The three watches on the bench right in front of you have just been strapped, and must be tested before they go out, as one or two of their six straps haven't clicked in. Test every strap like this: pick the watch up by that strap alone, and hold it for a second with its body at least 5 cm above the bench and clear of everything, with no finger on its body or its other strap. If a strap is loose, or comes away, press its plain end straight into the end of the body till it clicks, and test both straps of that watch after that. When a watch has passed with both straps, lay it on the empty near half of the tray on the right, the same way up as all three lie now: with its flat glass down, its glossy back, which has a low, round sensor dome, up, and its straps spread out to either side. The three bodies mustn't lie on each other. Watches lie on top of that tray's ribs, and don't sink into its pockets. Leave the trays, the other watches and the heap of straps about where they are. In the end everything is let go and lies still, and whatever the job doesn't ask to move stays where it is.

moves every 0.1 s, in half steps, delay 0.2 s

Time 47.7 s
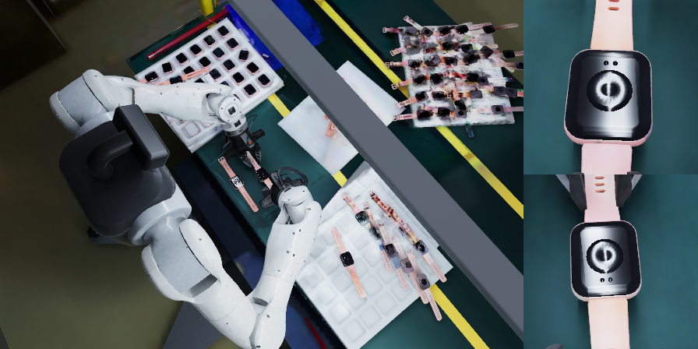C571 R510803340470583548585500552039e499742237 L496809360533583455419500441018e396748392

R508468494 L502470500
R508468494 L504470500
R508472496 L504472500
R506482498 L504482498
R504490502 L502492498
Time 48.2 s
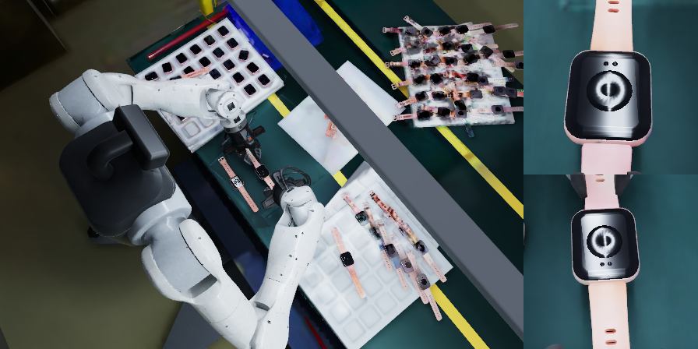C571 R511796338470583548585500552039e500739235 L496803360533583455419500441018e396747393

R502494502 L502496498
R502496504 L502496498
R502496504 L502496498
R502496504 L502496498
R502496504
R500496502
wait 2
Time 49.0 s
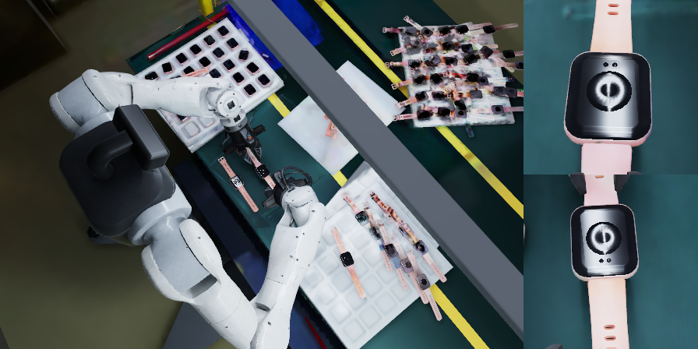C571 R511795338471583548585500552039e501739235 L496802360533583454419500441018e396747394

hold
hold
hold
hold
hold
hold
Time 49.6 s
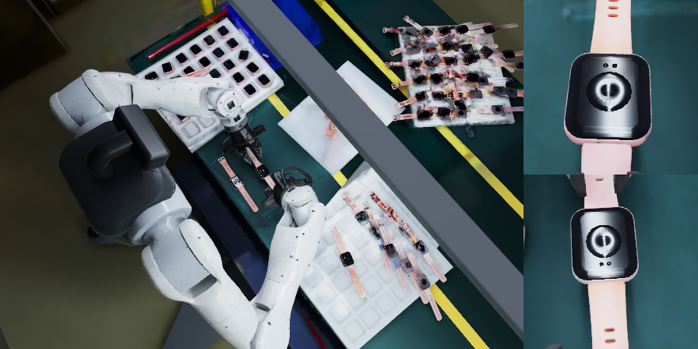C571 R511795338471583548585500552039e501739235 L496802360533583454419500441018e396747394

hold
hold
hold
hold
hold
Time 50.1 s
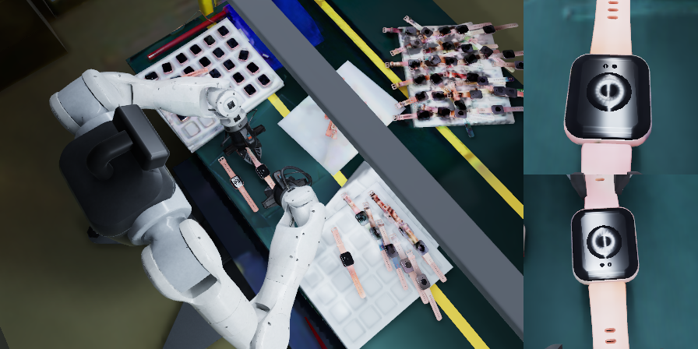C571 R511795338471582548585500552039e501739235 L496802360533583454419500441018e396747394

hold
hold
L500530502e502506492
L500584502e504514478
L494602500e504516476
L490560498e502510486
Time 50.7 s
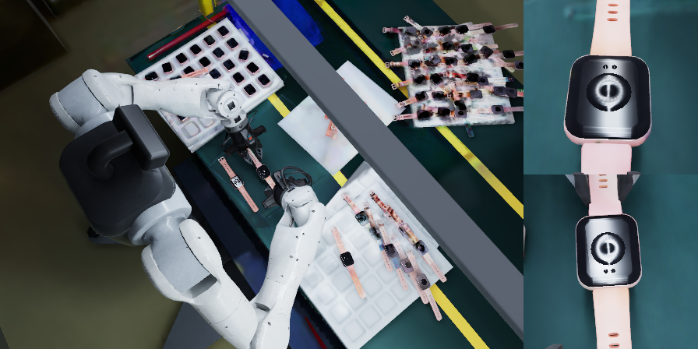C571 R511795338471582548585500552039e501739235 L497805360534582454419501442017e397747393

L496518500
hold
hold
L498502504
L498502504
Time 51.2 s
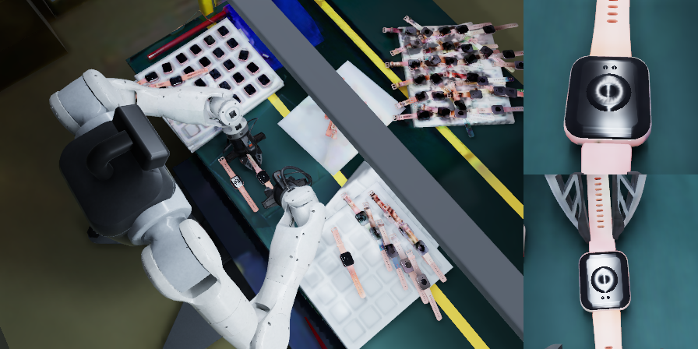C571 R511795338471582548585500552039e501739235 L496815360533582454419500442017e397749390

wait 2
L498504502
L500508502
L500508500
L500508498
L500506496
L500508496
L502508496
L500508496
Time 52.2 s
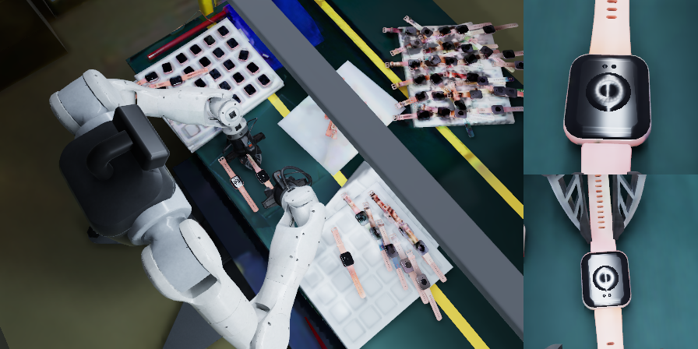C571 R511795338471582548585500552039e501739235 L496817360533583455419500441017e397749390

L500508498
L500506498
L500502496
hold
hold
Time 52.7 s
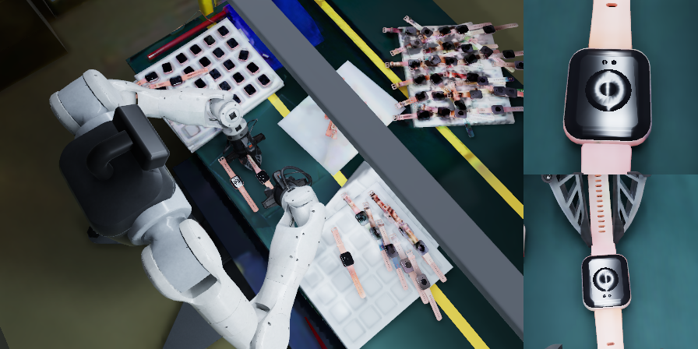C571 R511795338471582548585500552039e501739235 L496819360533583454419500441018e397750389

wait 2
R500526508e496510510
R494582524e486532532
R476624536500498502500e476546550
R466604534e478540546
R478546520e490520526
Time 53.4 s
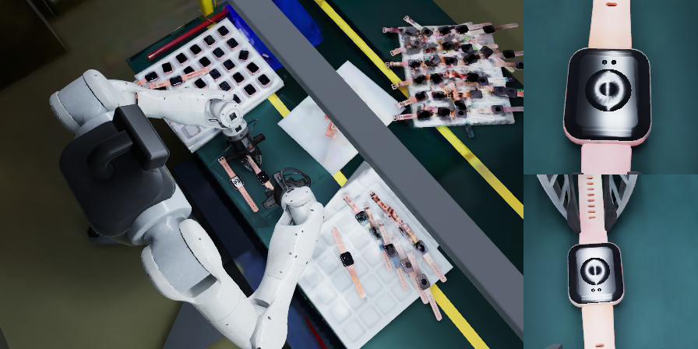C571 R511806340471583548585499553039e499742237 L496819360533583454419500441018e398750389

R496508510
R502500504
hold
hold
hold
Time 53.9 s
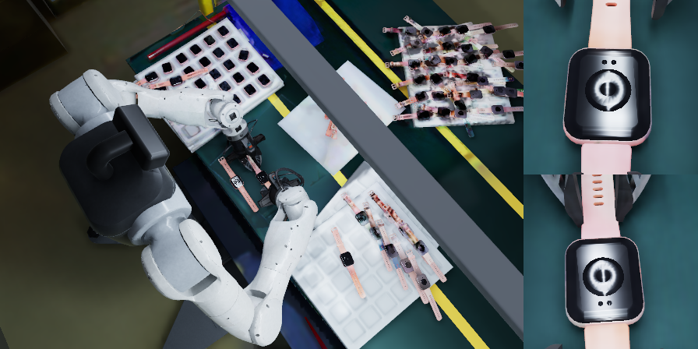C571 R508815344470582548585500553039e497746242 L496819360533583454419500441018e398750389

hold
R500502500 L500500500500500500523
R500506500 L500500500500500500523
R498508500 L500500500500500500518
R498508502
R498506502
R500506500 L500498502
R500506500 L500494502
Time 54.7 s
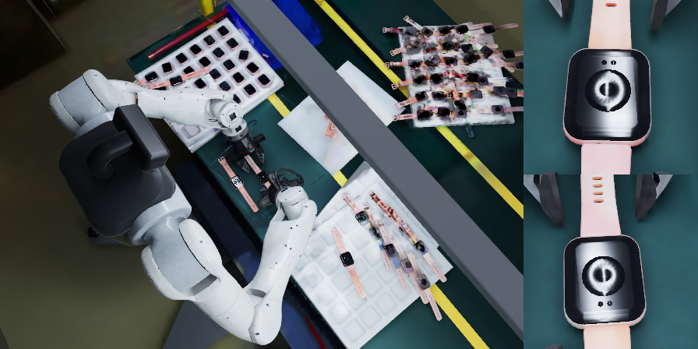C571 R507817344470582548585500553039e497746243 L496819360533583454419500441039e398750389

R500508500 L500492502
R500508500 L500492502
R500508500 L500492504
R500506500 L500492504
R500504500 L500494504
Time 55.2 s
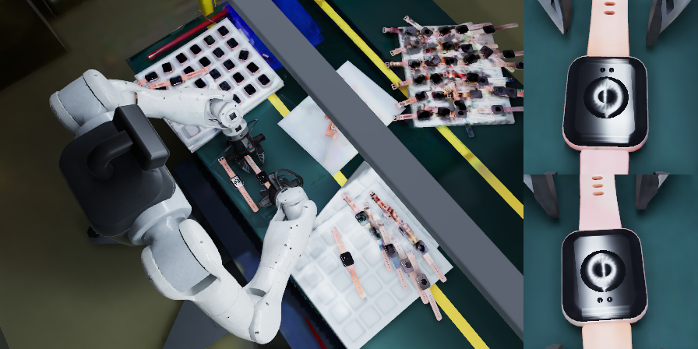C571 R508819344470582548585500553039e496747243 L496818359533582454419500441039e397750389

L500496504
L500498504
L500498504
L500498504
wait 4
R500502500498498500461 L500488500
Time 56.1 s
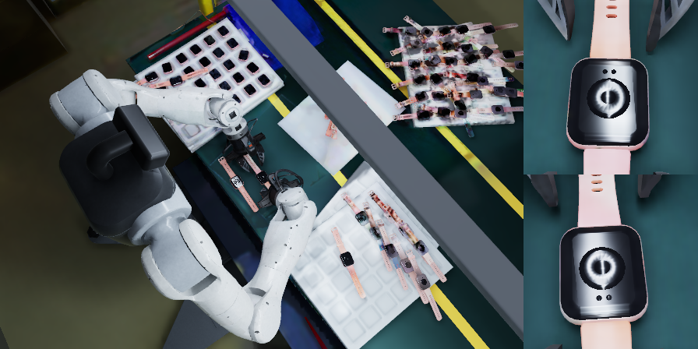C571 R508819344470582548585500553039e496747243 L496817360533583454419500441039e397749390

R500502500498498500461 L500476500
R502500500500500498475 L502472500
R500500498500500500483 L502474500
R500500496500500500483 L500478500
R500500496500500500483 L496480500
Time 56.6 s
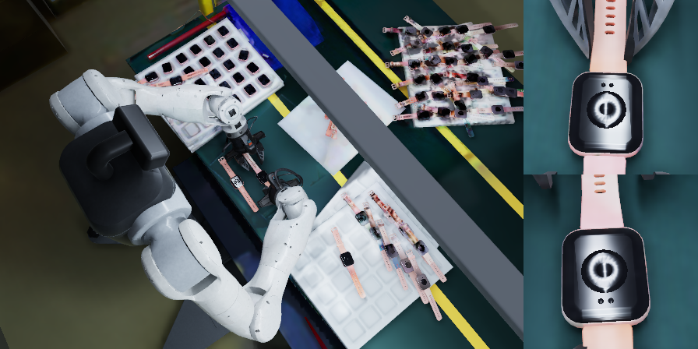C571 R507819344470582548584500554017e496747244 L496812360533583454419500441039e397748391

L492482500
L490486498
L490488498
L494494498
R500490500 L490490498
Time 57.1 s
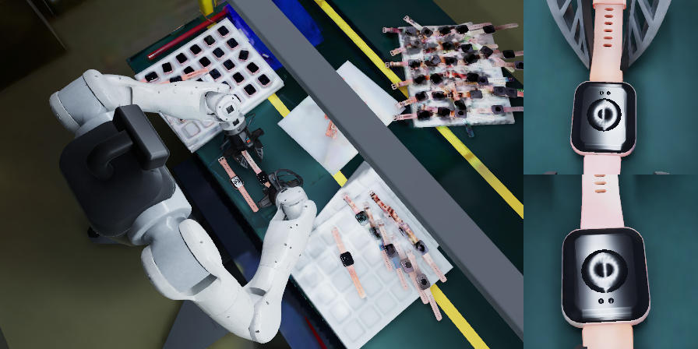C571 R507819344470582548584500554017e496747243 L495807360533583454419500441039e395747392

R500480500 L484482498
R500472502 L480478498
R500472504 L480478496
R500476504 L482482496
R500484504 L490490498
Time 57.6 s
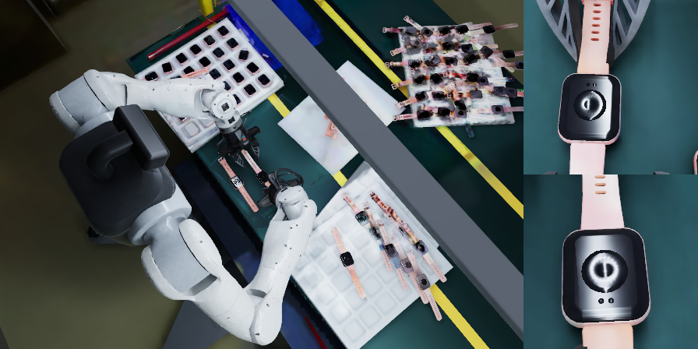C571 R507816344470583547584500554017e497746243 L492803360533583454419500441039e392746393

R502490504 L496498498
R502494504
R502494504
R500496504
R500496504
R500496502
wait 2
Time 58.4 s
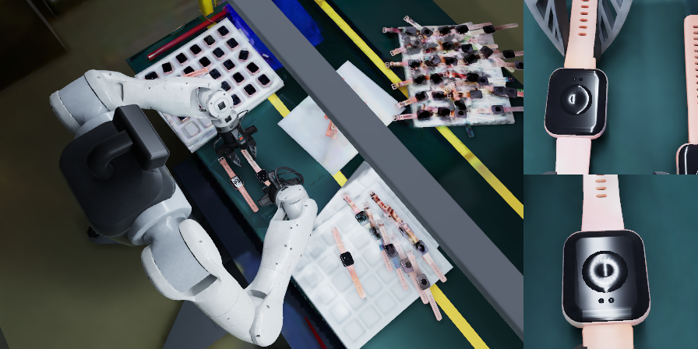C571 R507814344470583548584500554017e497746242 L490801359533583454419500441039e390745394

hold
R508492488500502502490e500494492
R530470460502508506490e500480464
R554446426504512506490e498460436
R563426402504510504490e497442418
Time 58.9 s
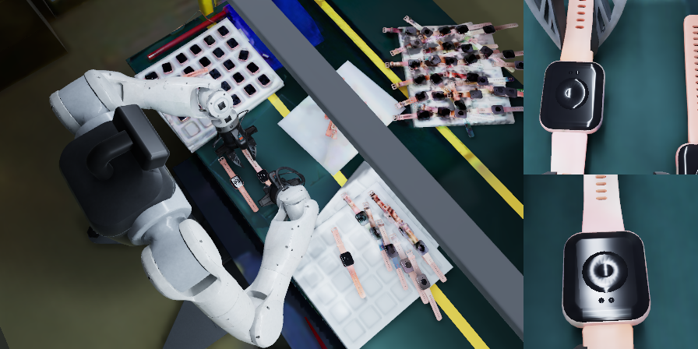C571 R509811343469581549585501552017e497744240 L490801359533583454419500441039e390745394

R555416400504504502490e499432420
R539424416502500500490e502434434
R520452446e502452458
R504484474e500478482
R498500490
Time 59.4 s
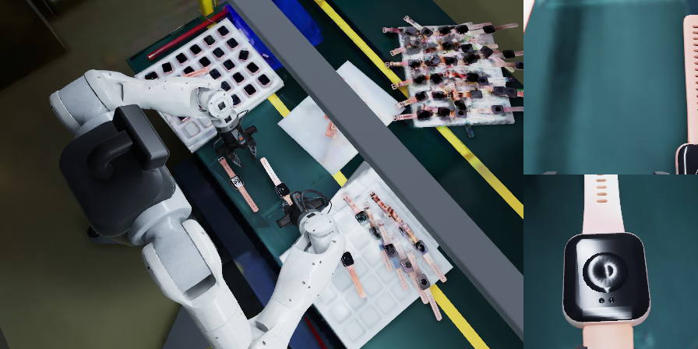C571 R522791324470577556588500548017e497732225 L490801359533583454419500441039e390745394

R498504496
hold
hold
hold
L482520498e486498496
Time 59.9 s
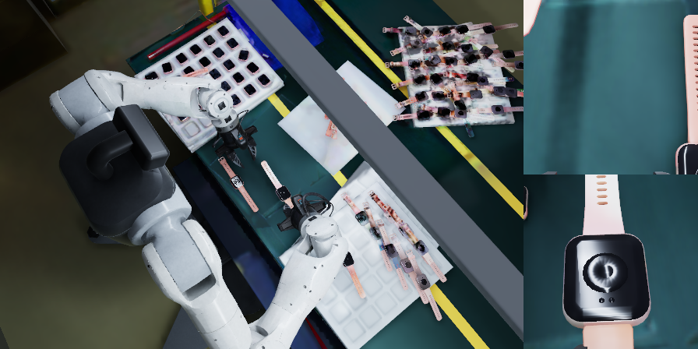C571 R523790322470578555588501548017e498729223 L490801359533583454419500441039e389745394

L442560490500504500500e452490490
L406586483500506502500e430480486
L412572483498504504500e442480488
L452534490e472490494
L486510500
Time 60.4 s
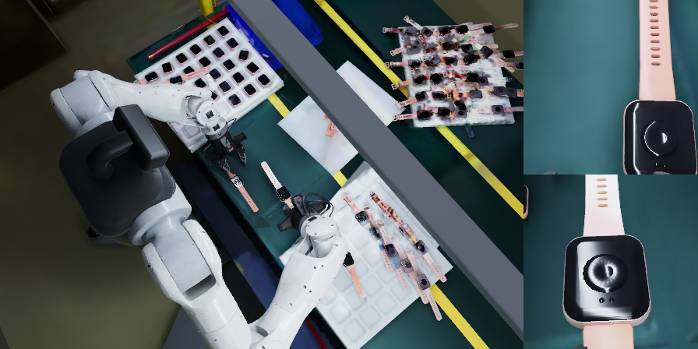C571 R523790322470578555588501548017e498729223 L479812357533582453417501444039e382743392

L500502504
L500502504
L500502504
L500502504
hold
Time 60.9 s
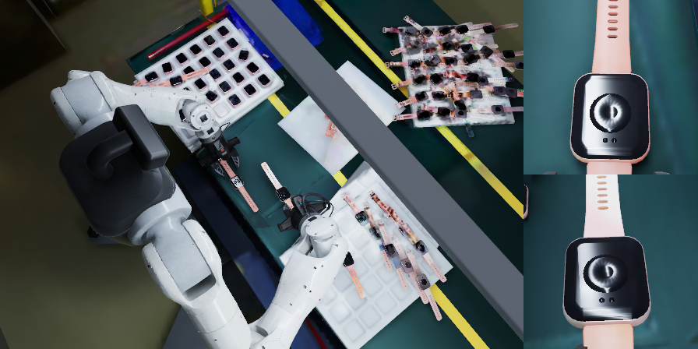C571 R523790322470578555588501548017e498729223 L475815356532582453417500444039e378742391

hold
hold
R506504496e500498498
R522514480e502494498
R542526458500502504490e506490496
